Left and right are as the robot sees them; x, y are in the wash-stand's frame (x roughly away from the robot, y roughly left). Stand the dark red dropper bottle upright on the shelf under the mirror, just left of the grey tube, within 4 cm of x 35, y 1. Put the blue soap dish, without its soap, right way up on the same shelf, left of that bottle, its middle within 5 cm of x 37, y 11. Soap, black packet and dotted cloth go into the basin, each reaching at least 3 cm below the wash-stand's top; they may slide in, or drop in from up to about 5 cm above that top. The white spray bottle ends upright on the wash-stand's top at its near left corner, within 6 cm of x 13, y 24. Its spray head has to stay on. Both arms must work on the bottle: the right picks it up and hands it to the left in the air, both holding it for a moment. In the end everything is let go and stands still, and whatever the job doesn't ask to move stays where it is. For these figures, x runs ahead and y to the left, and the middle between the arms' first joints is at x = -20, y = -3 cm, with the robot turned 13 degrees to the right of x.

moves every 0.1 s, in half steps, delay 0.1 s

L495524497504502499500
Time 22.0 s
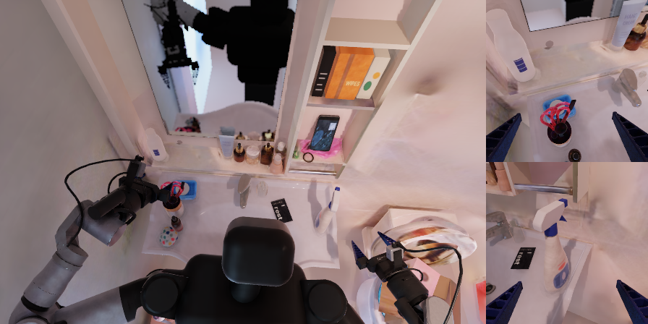C558 R605754331469529591595501532104e594704215 L428721368528555578594498467104e380696257

L491546497508504498500
L486582490509506495490
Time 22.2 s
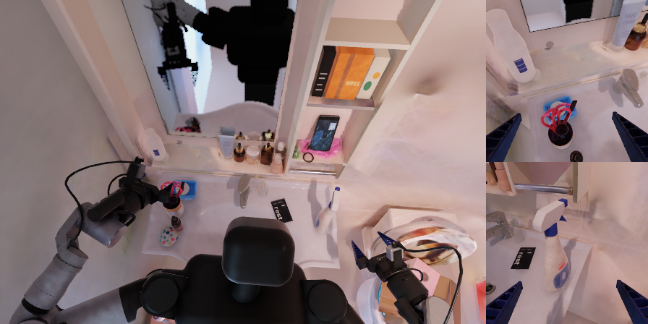C558 R605754331469529591595501532104e594704215 L427724368529553579594499466104e380697254

L484600488512510492490
L486620481512508490486
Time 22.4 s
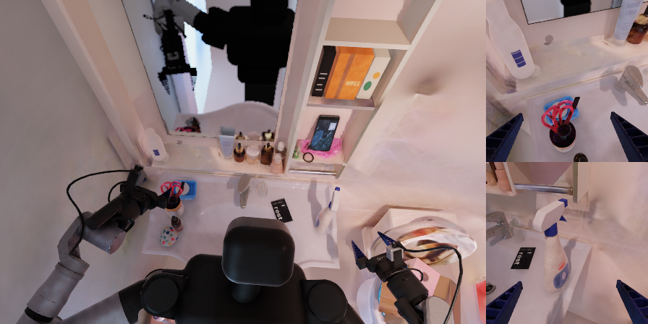C558 R605754331469529591595501532104e594704215 L425732367533549581593500463097e382702249

L488626481513504490491
L504630472513500490487
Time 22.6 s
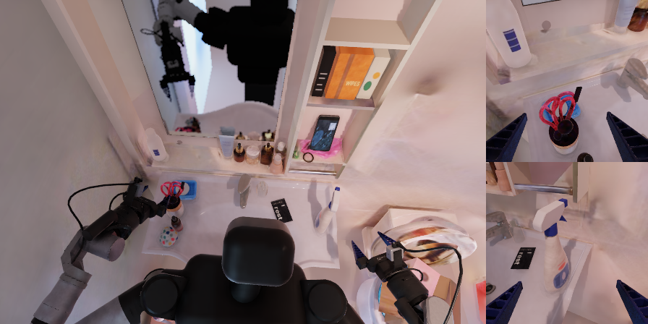C558 R605754331469529591595501532104e594704215 L423744366536543582592500460089e384708244

L511626467515494489491
L526612463513492490490
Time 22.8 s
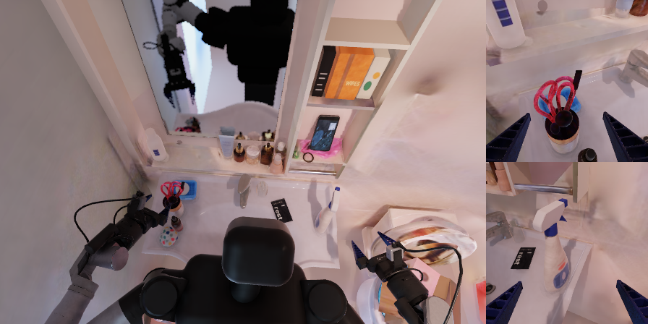C558 R605754331469529591595501532104e594704215 L423757363537537585592501460081e387715240

L529600466510490491494
L525572473508492493494
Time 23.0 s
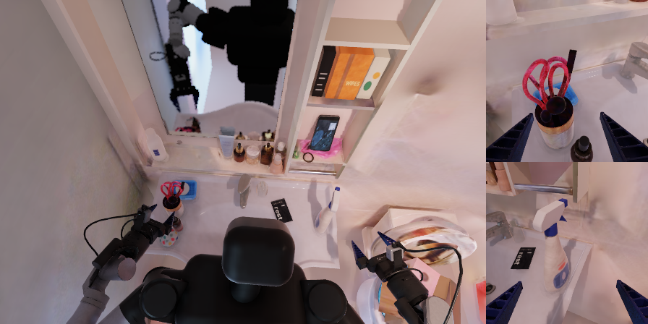C558 R605754331469529591595501532104e594704215 L426768359535532588593501463075e392724235

L519552479506494494500
L510526491
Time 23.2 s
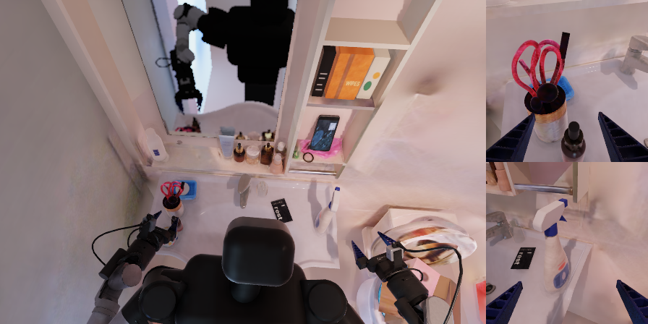C558 R605754331469529591595501532104e594704215 L428775357534529590594501465072e398732231

L504508499e523522493
Le510510497
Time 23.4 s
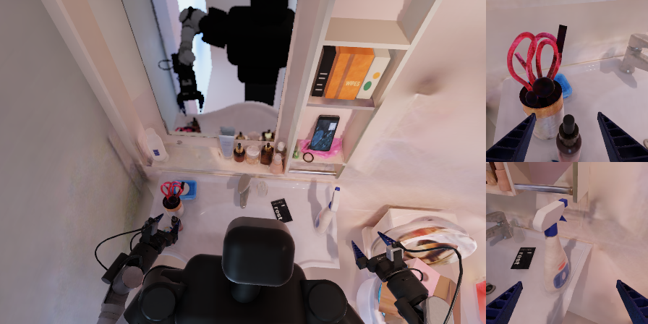C558 R605754331469529591595501532104e594704215 L429777356533528590594500466071e402736229

hold
hold
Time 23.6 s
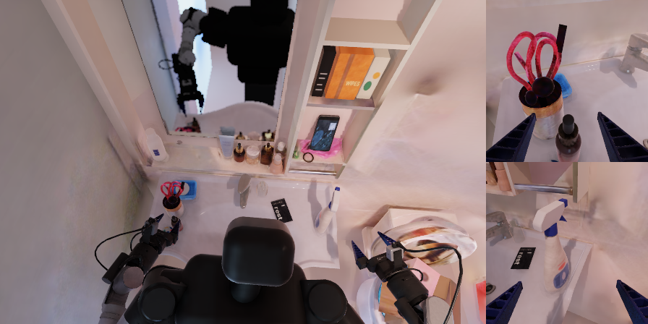C558 R605754331469529591595501532104e594704215 L429777356533528590594499466071e403737229

hold
L501520504494500502500
L503538510491500505500
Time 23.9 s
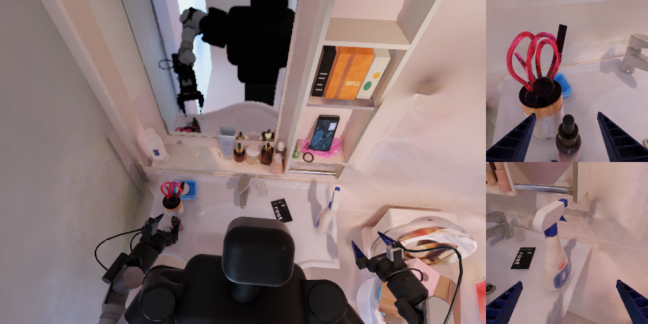C558 R605754331469529591595501532104e594704215 L429778356533528590594499466071e402737229

L509562510485502507494
L509574514481500506494
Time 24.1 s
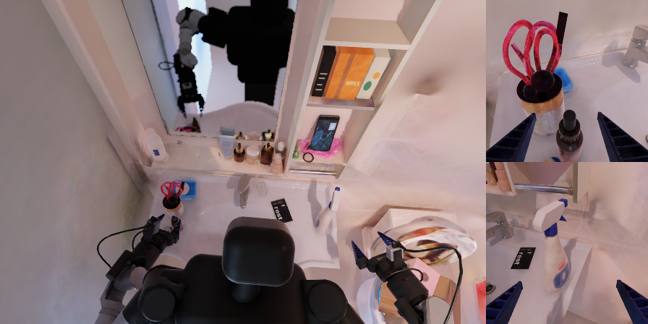C558 R605754331469529591595501532104e594704215 L429783357532533589594500466070e400738232

L504566513486498502500
L504554511492500500500
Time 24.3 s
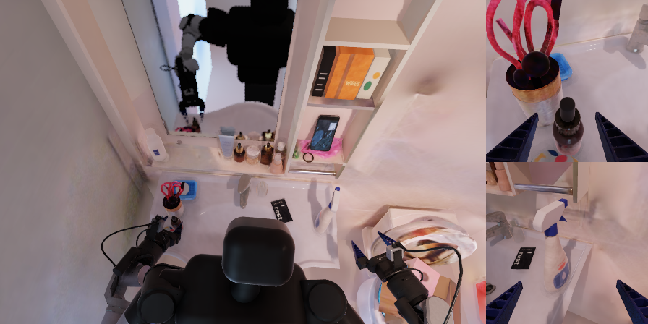C558 R605754331469529591595501532104e594704215 L430790358531539586594500466066e403745234

L503550503494500502500
L503544501
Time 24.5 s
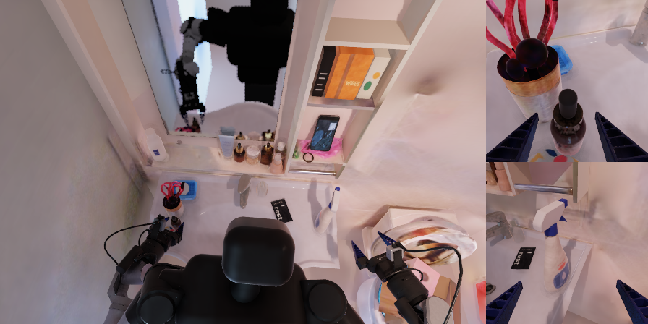C558 R605754331469529591595501532104e594704215 L430795359531541585594500466065e404748235

L502526499497500499460
L499510498497500499460
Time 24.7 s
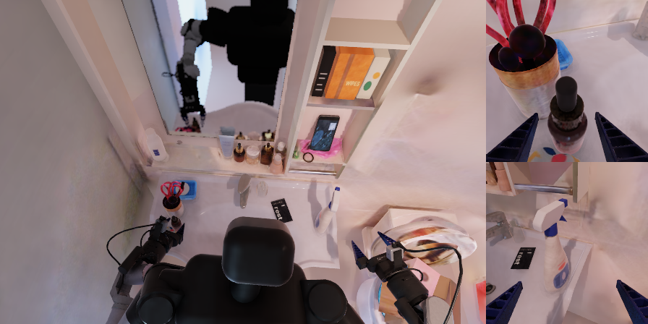C558 R605754331469529591595501532104e594704215 L430799359531542585594500466059e404750236

L500502500500500500473
L500500500500500500485
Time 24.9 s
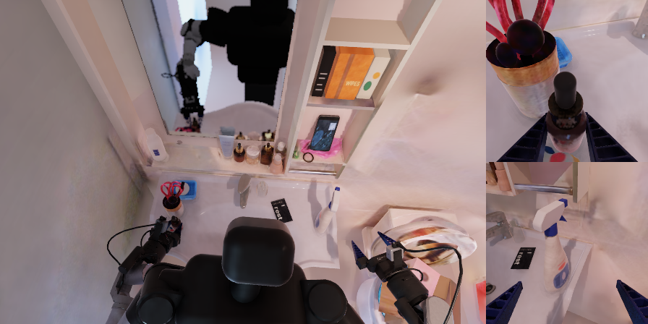C558 R605754331469529591595501532104e594704215 L431799359531542585594500466041e404750236

L499500498500500500485
L499500498500500500485
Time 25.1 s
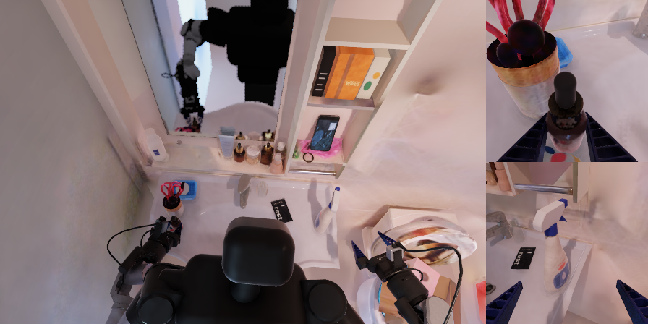C558 R605754331469529591595501532104e594704215 L430799359531542585594500466041e404750236

L506476498
L512452498
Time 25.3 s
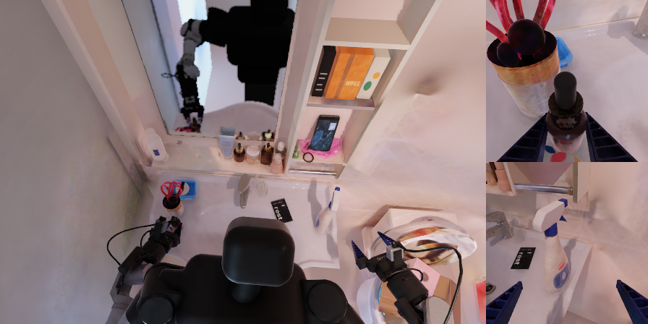C558 R605754331469529591595501532104e594704215 L431799359531542585594499466041e404749236

L517440501
L520446498
